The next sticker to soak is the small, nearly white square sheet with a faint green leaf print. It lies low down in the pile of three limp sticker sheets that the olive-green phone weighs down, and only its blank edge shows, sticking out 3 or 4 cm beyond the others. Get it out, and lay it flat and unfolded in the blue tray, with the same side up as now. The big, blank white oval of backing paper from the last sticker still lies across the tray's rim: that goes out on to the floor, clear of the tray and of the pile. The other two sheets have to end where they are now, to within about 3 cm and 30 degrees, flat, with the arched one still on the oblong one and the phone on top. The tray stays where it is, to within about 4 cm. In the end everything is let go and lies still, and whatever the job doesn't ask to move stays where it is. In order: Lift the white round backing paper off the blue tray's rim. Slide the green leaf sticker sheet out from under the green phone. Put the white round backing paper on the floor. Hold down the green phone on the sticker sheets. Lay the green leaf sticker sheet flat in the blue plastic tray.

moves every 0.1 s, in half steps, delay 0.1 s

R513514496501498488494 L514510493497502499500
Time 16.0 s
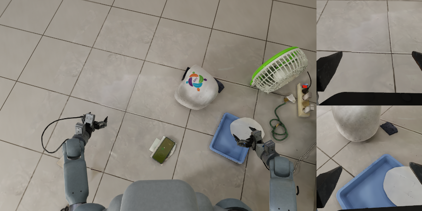C568 R605821343466557574592504540102e608751204 L410822368520560578597500475101e414775221

R526528490502494477494 L531520487496504500500
R549556478502488454482 L567542472491510500491
R570576470504484436485 L594556459486514498491
R576586463504482431476 L608566452483514497487
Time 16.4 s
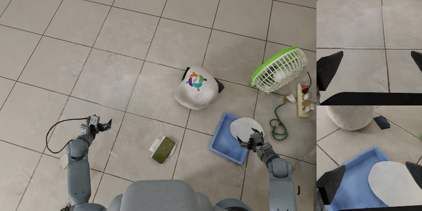C568 R613829341477563574587478545089e609749203 L418828365523563574596499470097e415775219

R574590460503482432483 L611564453486516498492
R575590462503482432476 L611566453486516498489e507500492
R575590462503482432483 L608568452484516499492e505500497
R574588464503484432476 L609570449484516499489
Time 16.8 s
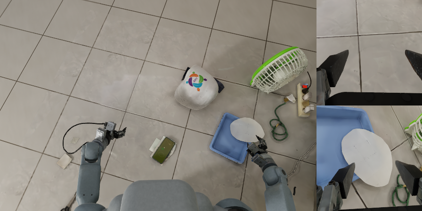C568 R628844335499566575562441552066e611747203 L437839357531569565592495462085e418775217

R572588465503484434484 L610570451483516497492
R553572472503488452485 L611568453483516497489
R540554476500494469492 L610566456484516499492
R522526490499498485495 L609566454484514499489e513506523
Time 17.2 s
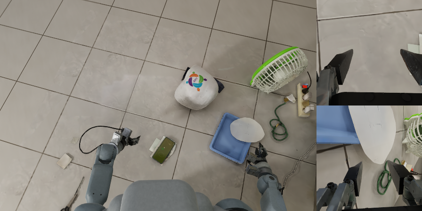C568 R643860328520558579520419555040e608752207 L462855345539577551587489452071e422777219

R507510497 L603564456486514498492e509506527
L575548466488512499493
L549532478491508500500
L522516491
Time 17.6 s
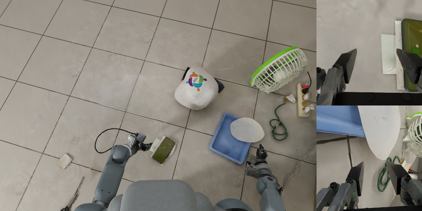C568 R645863327521557579517418555037e607753209 L478865338543580541583483446062e424778222

L510506497
hold
hold
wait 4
R503512514 L506514495502498499460
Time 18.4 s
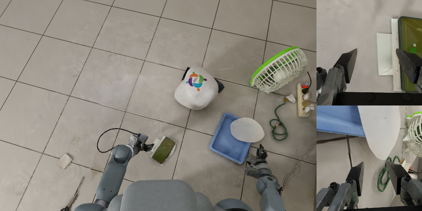C568 R645863328522557579517418555037e607753209 L481867337544581539582482445060e425778224

R505522529500504500500 L512530492502494499460
R506532544 L514544484498494501470
R509538551500504500500 L513548485498494501489e503502505
R513532545500504500491 L509538491e488500512
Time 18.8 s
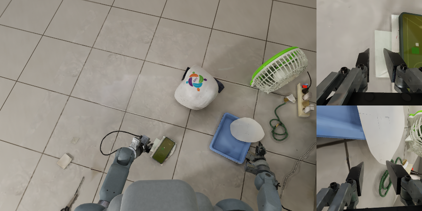C568 R646867332523558579517418555037e605758214 L483871336543580541583483447022e429779223

R511524537500502500491 L501532493
R507514519500500500466 L496516500500500500479
R502506508501500502470 L496506500500500500479
R500502500501500502482 L498500501500500500489e484498508
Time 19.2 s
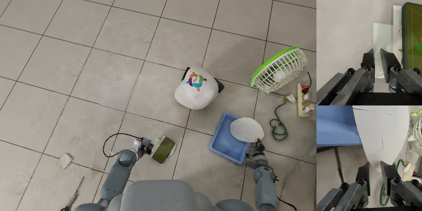C568 R648872340524558578518418555014e603762224 L485878335542581541584482448010e427779225

R498500501500500500492 L498500501500500500492e484498508
R498500501500500500492 L496502500501502502492
R496500502500500500492 L496500502501500502492
hold
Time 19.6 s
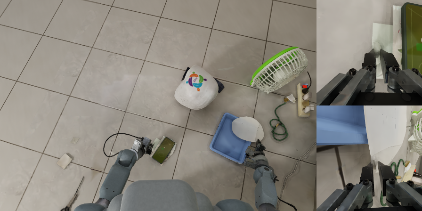C568 R648872340524558578518418555010e603762225 L485877335543580541584482448008e426779225

hold
hold
hold
R498480496502498499492
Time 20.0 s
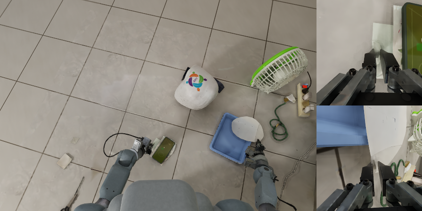C568 R648872340524557578518418555010e603762225 L485878335542581542584483448008e426779225

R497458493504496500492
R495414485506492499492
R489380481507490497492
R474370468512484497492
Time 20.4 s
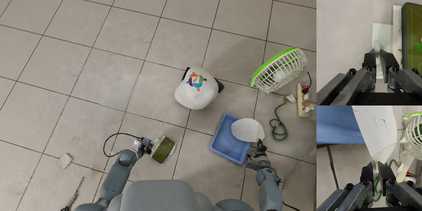C568 R647864338522556580517417553009e606758218 L485877335542581542584483448008e426779225

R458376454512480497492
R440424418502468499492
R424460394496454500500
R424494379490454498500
